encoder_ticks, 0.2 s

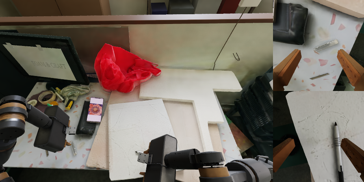R joints 158 -94 16 118 36 -99 -161, 354 -17 103, 10 45 -89, 97 -23 0, 63. L joints -135 -81 136 -134 -27 131 18, 451 303 91, 2 -8 -100, -99 -15 -1, 49. Base. Camera 272 -1 646, 61 3 -79, 1 -100 -3
3851,983,2235,3390,2460,927,218,63,518,1131,3596,529,1738,3536,2249,49,0,0,2048

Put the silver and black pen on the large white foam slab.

3851,983,2235,3390,2460,927,218,62,518,1131,3596,529,1738,3536,2249,48,6,-8,2051
